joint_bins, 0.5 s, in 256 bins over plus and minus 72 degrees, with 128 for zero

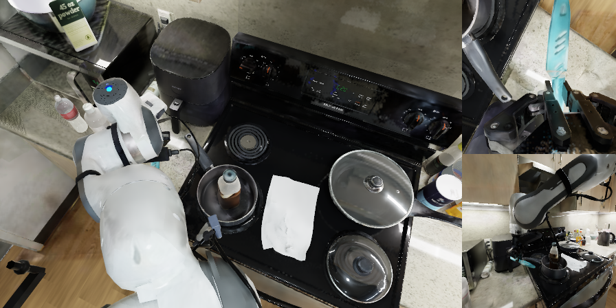R joints 20 8 16 -115 -8 132 20, 514 343 177, 16 3 -99, -36 93 -3, 18. Camera 151 3 979, 45 12 -89, 25 -97 0

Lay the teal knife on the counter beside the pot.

130 143 128 131 121 139 128 1
